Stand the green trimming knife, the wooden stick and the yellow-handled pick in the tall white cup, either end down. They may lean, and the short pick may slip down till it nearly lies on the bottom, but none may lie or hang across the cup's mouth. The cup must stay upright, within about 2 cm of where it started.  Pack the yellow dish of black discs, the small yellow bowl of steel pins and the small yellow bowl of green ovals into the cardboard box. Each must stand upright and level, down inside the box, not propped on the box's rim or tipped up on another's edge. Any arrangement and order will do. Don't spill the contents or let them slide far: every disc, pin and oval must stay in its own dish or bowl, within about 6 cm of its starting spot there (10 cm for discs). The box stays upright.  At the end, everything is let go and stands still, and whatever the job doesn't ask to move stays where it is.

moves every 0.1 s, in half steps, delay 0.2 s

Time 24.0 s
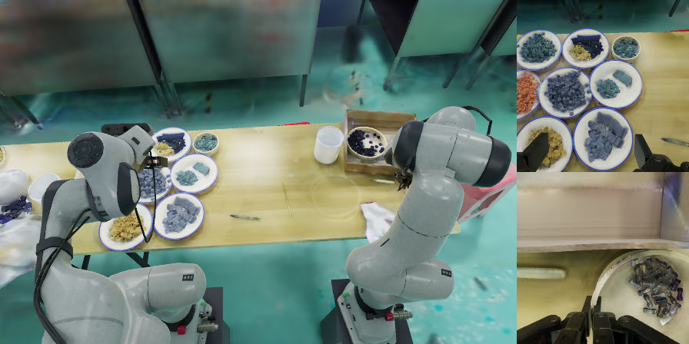C557 R646787416505600499599495488005e597636349 L411693385497587550600502504087e434651233

R499502496
R499502496
R499502496
R499502496
R499502496
R497496495
R497490495
R497470493
R497450493
R497440493
R495432493
R495440493
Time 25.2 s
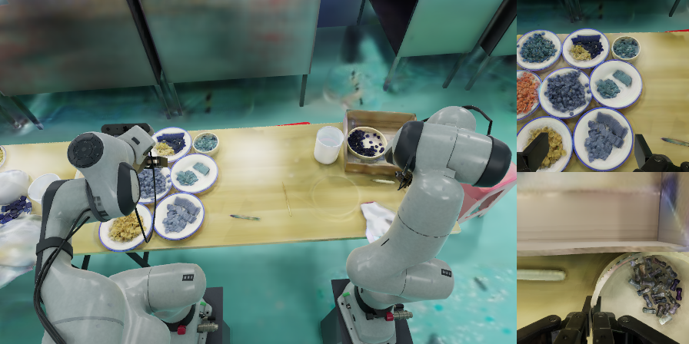C557 R646785416504600499599496487004e597636349 L411693385497587550600502504087e434651233

R497450491
R498462489
R500468488
R500470488
R500470488
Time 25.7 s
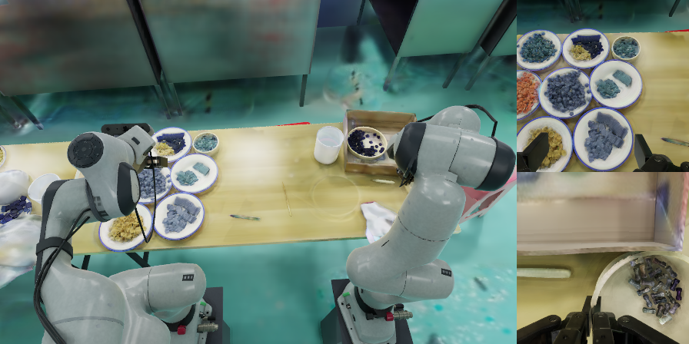C557 R646781417503600500599497487004e597634346 L411693385497587550600502504087e434651233

R498472489
R496478489
R494488491
R495498493
R497504495
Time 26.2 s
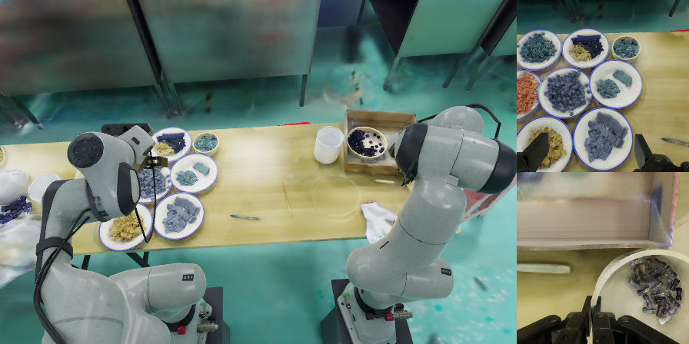C557 R646777416505600499599495488004e596632343 L411693385497587550600502504087e434651233

R500506498
R504506503
R505504505
R505504505
R505504505
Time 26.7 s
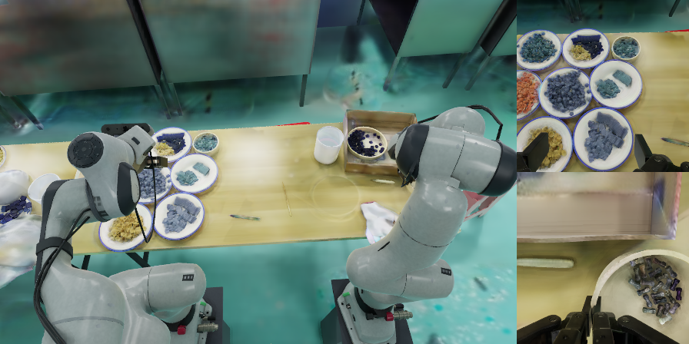C557 R645777415504600499599495488004e596632342 L411693385497587550600502504087e434651233

R505504505
R505504505
R505504505
R505504505
R503504505
R504504503
R504504503
R502502502
R501500504
R501498504
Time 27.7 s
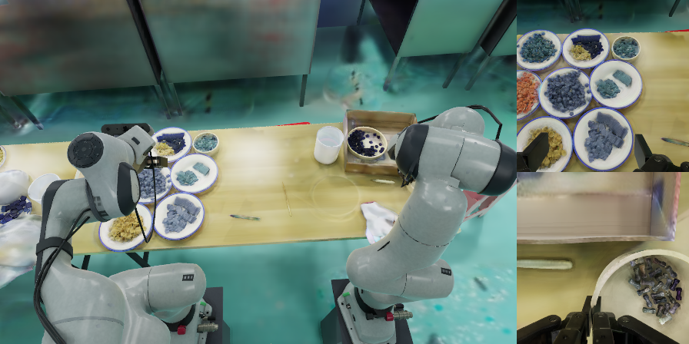C557 R646778415505600499599495488004e596632343 L411693385497587550600502504087e434651233

R501498504
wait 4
R498492498
R498482498
R498456498
R499432496
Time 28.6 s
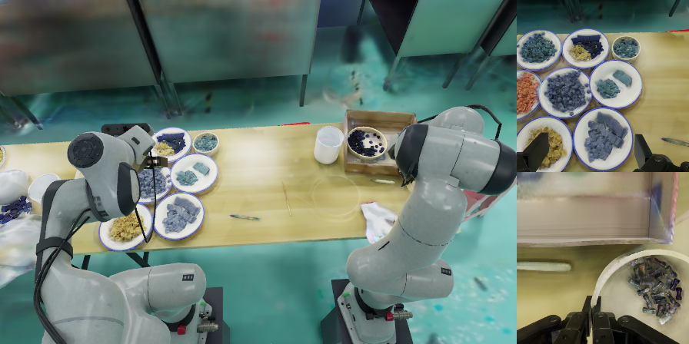C557 R646778416505600499599495488004e596631342 L411693385497587550600502504087e434651233

R494398499
R487372504500498502496
R478370522502492502496
R468376541502488502496
R463410558500486502496
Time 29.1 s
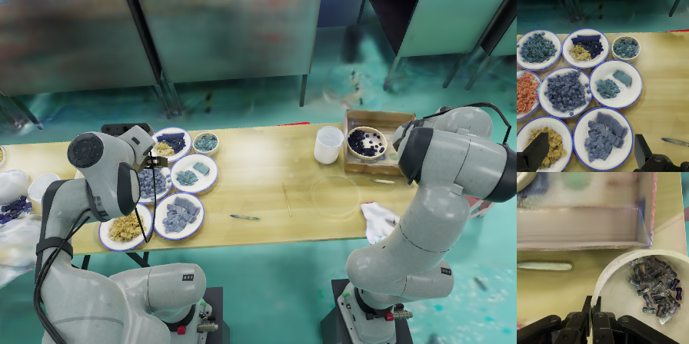C557 R647766418506600499599494488004e595629338 L411693385497587550600502504087e434651233

R463442572498482502496
R464468575498482502496
R467492581498480502496
R468508588496478501496
R469516594496476501496
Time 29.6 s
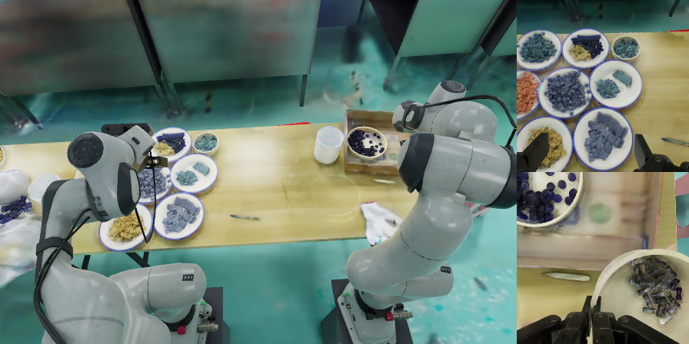C557 R641750431506600501600494497004e593628335 L411693385497587550600502504087e434651233

R475516573497482504496
R473530568497482506496
R474542566499482508496
R473540558499484508496
R475558550501486508496
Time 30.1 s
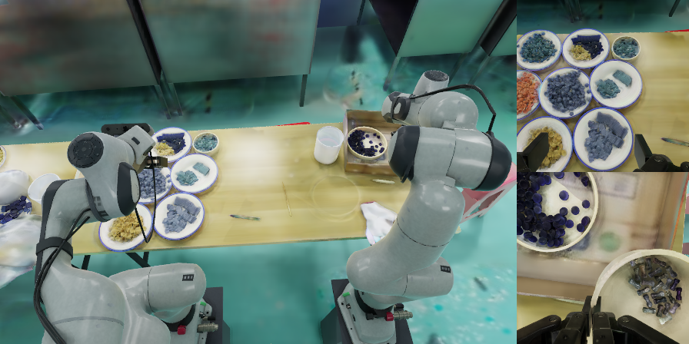C557 R638753443508600500599492506004e592632344 L411693385497587550600502504087e434651233

R478574543501488508496
R482572533503490509496
R490580521503492507496
R494578509505494507496
R497572504505496507496
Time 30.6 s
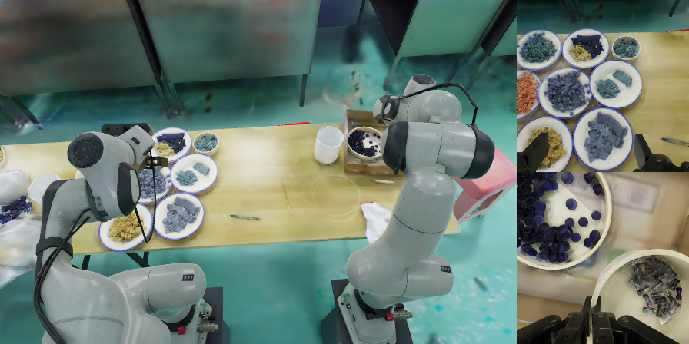C557 R636767450508600498599492512004e593639355 L411693385497587550600502504087e434651233

R496550501504496509496
R494540497504496509496
R493532495504496509496
R493530495505496507496
R491528494505496507496
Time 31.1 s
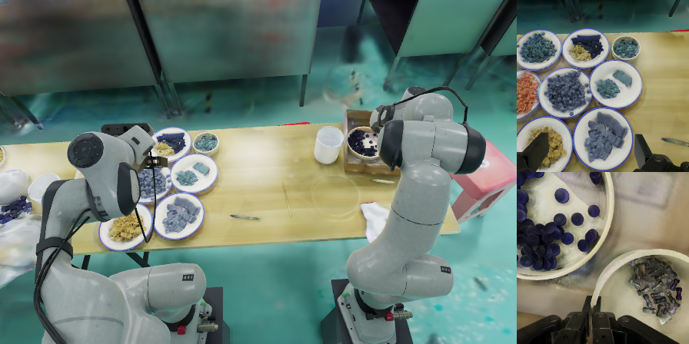C557 R637778449508600498599492512004e594644360 L411693385497587550600502504087e434651233

R489524494505496507496
R487522492505496507496
R488520490504496509496
R488518488504496509496
R490516488504498509496
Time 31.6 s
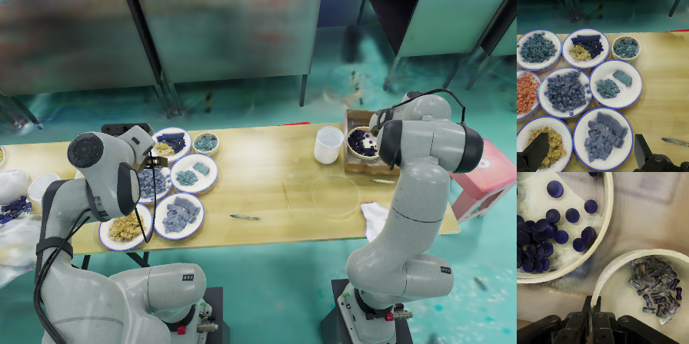C557 R638782449508600498599492513004e594646362 L411693385497587550600502504087e434651233

R489514492505498507496
R487512494505496507496
R487508496505496507496
R485506495505496507496
R487502496505498507496
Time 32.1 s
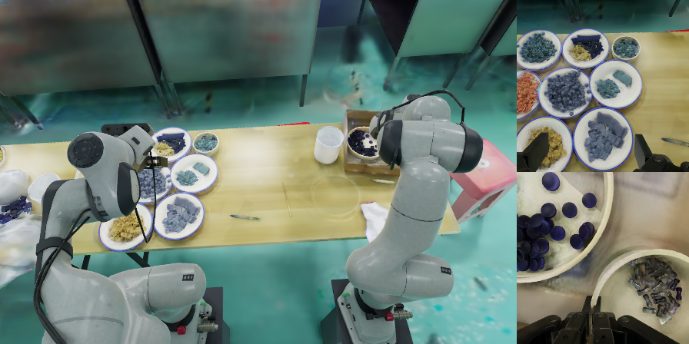C557 R638784448508600498599492513004e595647362 L411693385497587550600502504087e434651233

R487502496505498507496
R487502496505498507496
R487502494505496507496
R487502492503496505496
R487502492
